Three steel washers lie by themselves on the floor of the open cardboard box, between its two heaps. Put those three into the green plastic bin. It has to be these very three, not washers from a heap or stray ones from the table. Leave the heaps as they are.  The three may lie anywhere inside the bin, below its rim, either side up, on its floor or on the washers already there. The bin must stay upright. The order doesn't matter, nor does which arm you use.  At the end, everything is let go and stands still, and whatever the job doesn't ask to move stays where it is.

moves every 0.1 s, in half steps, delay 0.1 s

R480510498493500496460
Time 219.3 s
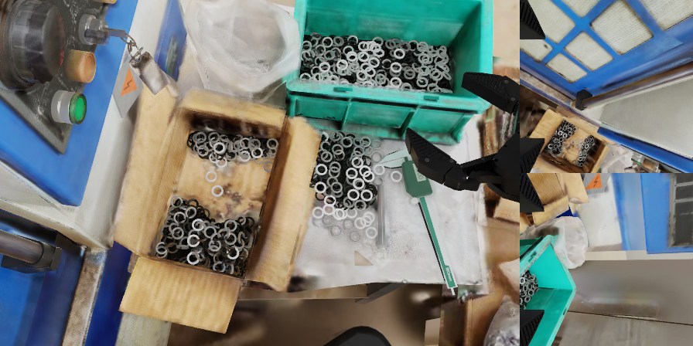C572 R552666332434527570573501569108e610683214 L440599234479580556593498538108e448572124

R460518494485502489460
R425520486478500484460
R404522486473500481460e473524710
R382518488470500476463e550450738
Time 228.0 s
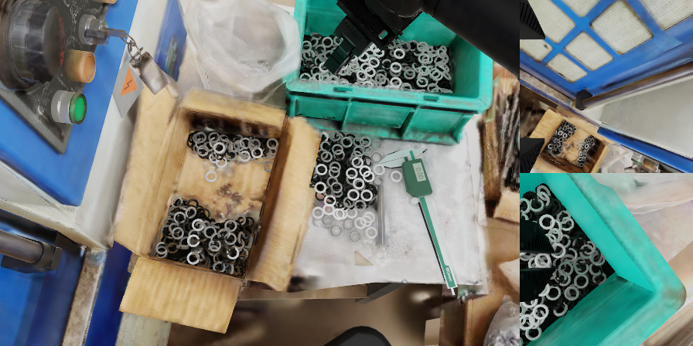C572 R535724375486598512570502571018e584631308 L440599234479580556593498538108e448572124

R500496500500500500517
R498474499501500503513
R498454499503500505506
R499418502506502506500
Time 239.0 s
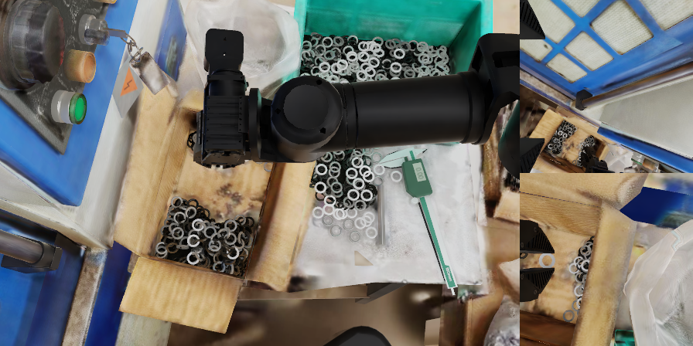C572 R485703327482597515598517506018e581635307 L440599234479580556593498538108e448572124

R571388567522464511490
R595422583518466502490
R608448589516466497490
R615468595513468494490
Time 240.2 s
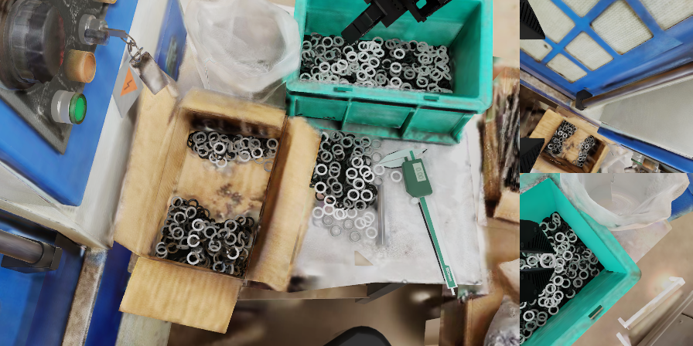C572 R539702374479596517572503570018e597624306 L440599234479580556593498538108e448572124

R508630501493494489490
R503598499494496492490
R504572499495498494490
R499534502
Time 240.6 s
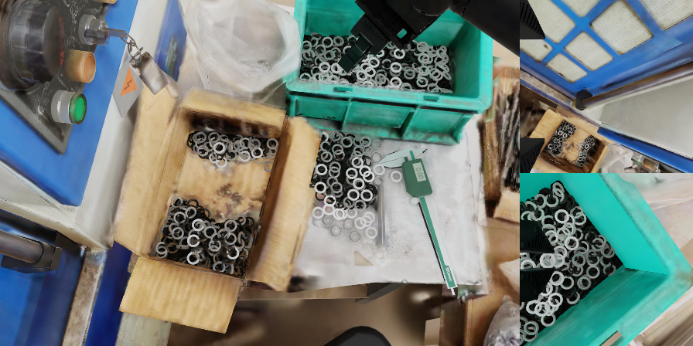C572 R540724374484598513569502572018e592630307 L440599234479580556593498538108e448572124

R502510501
R499498504
R499496504
R499498504
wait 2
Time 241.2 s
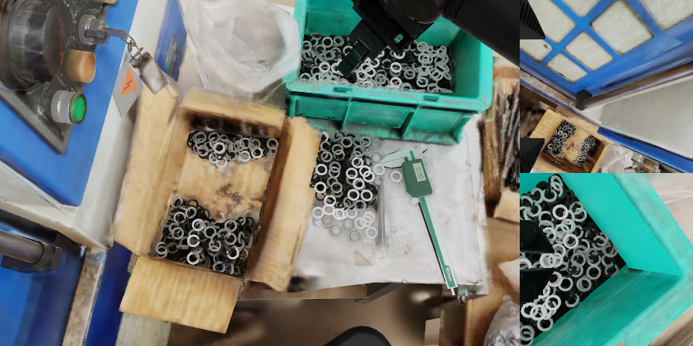C572 R541725375485598512569502572018e590631307 L440599234479580556593498538108e448572124

hold
hold
R498498499500500500517
R500496500500500500517
R498472499502500501513
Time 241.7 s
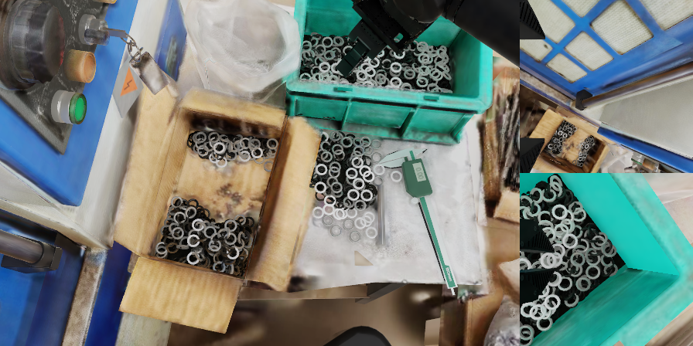C572 R541725375485598513569502572028e591630307 L440599234479580556593498538108e448572124

R499452497503500503505
R498418499506500506500
R503396499506498506500
R494374494510496509500
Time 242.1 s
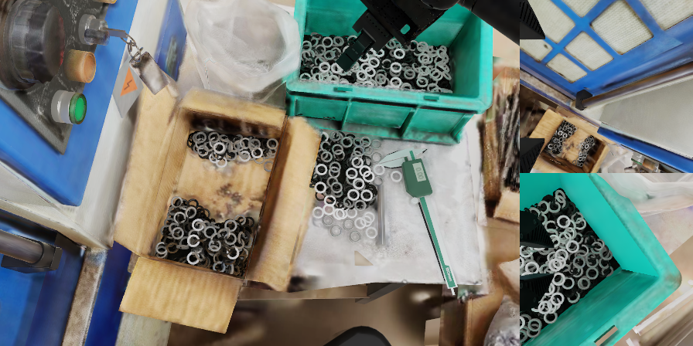C572 R540710373482597515569502573033e596626306 L440599234479580556593498538108e448572124

R489366488512496510500
R472388457512490510500
R455412429512486508500
R443454402508482502500
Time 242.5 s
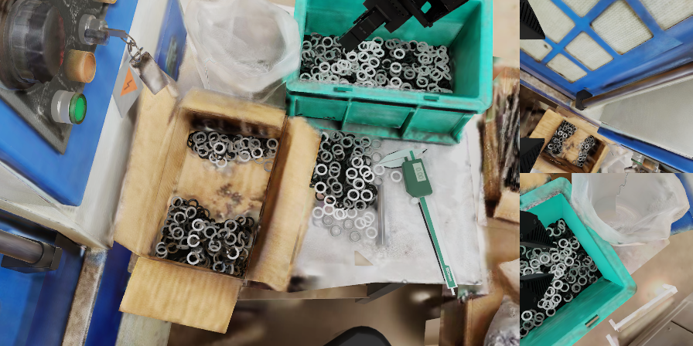C572 R534687365474594521564500577033e604621304 L440599234479580556593498538108e448572124

R437482394507478498500
R430508390506476494500
R430520390505476491500
R428534389501472490500
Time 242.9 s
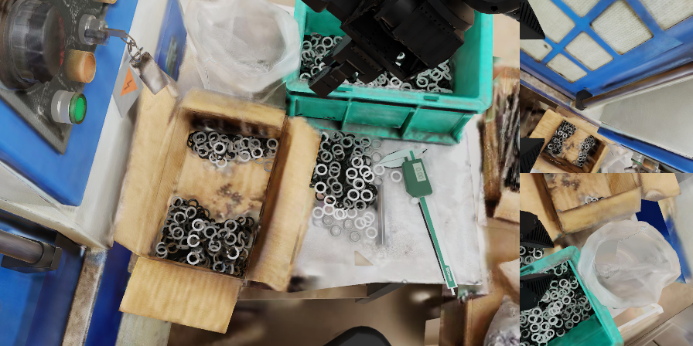C572 R519686343474594522551494586033e603621304 L440599234479580556593498538108e448572124

R427542393500472487500
R427568414497476484500
R426588430495476484500
R444596453486480477500
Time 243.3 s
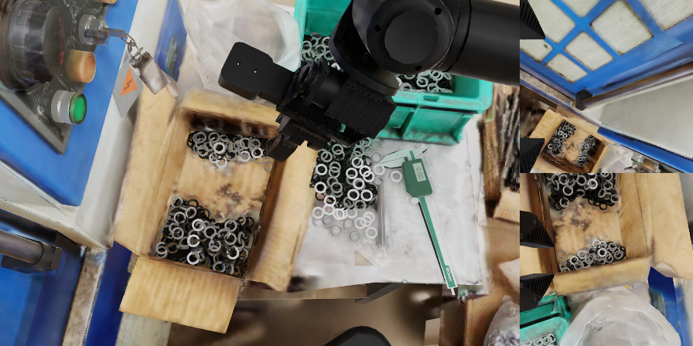C572 R504698326479596517534490593033e588624307 L440599234479580556593498538108e448572124

R457596465477484467500
R474570483480490471500e380494502
R485544489484494478500e407482496
R498516506494498487500
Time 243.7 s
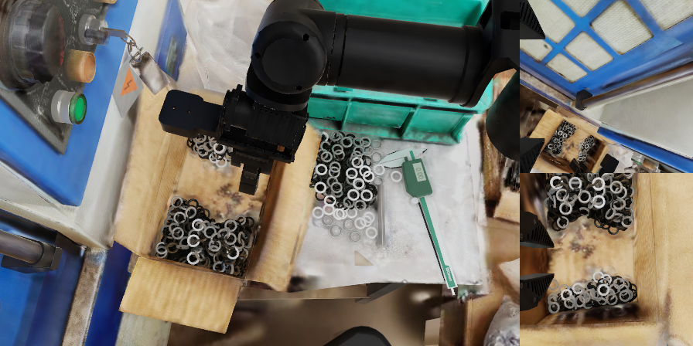C572 R497713320497600501525500597033e568627308 L440599234479580556593498538108e448572124

R501504503
hold
hold
hold
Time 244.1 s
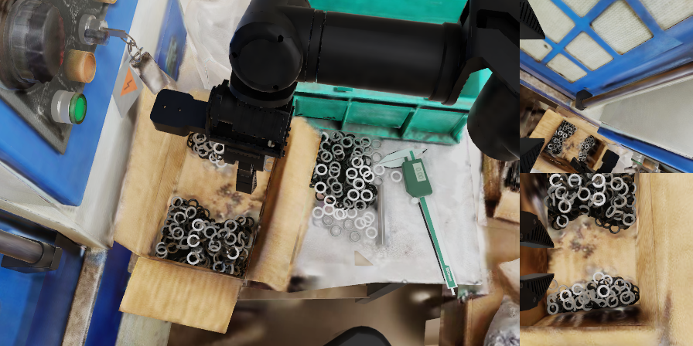C572 R497713320499600500524500597033e564626308 L440599234479580556593498538108e448572124

hold
R507512504
R510522507
R514534509
R516540509e512498502
R518546510e514494502
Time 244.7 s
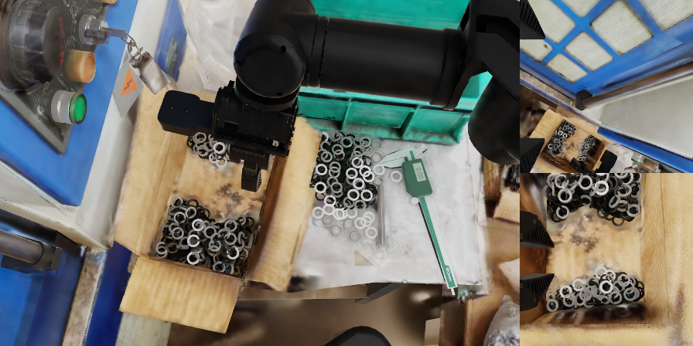C572 R499720322499600499525501597033e565628308 L440599234479580556593498538108e448572124

R524546518
R517544512
R511542504
R506532500
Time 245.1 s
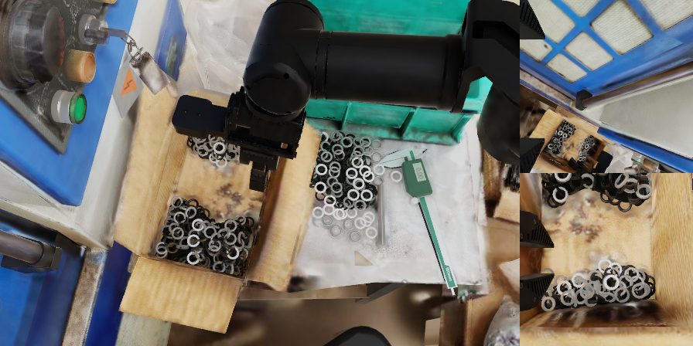C572 R502728325499600501524500597033e566628308 L440599234479580556593498538108e448572124

R504526499e497496501
R501518498e496490501
R502510501
R498506499
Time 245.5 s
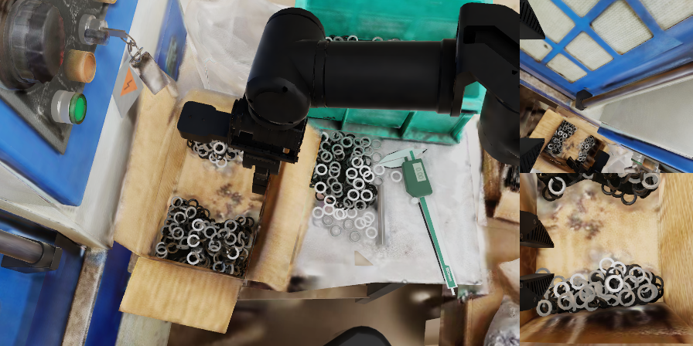C572 R503732325500600500525500597033e566629308 L440599234479580556593498538108e448572124

R500504500
hold
hold
hold
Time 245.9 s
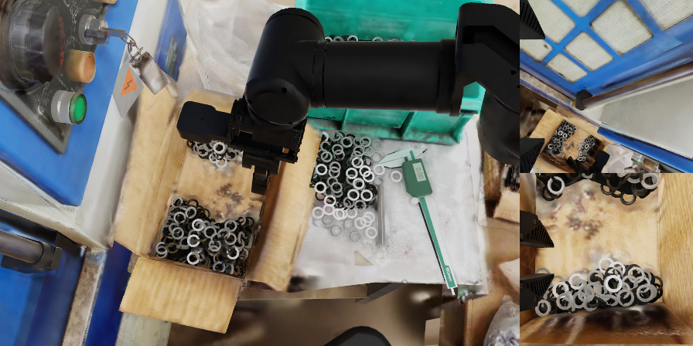C572 R503732325499600500524500597033e566629308 L440599234479580556593498538108e448572124

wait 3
R497504495
R496504492
R490504484
R486504479
R479504472
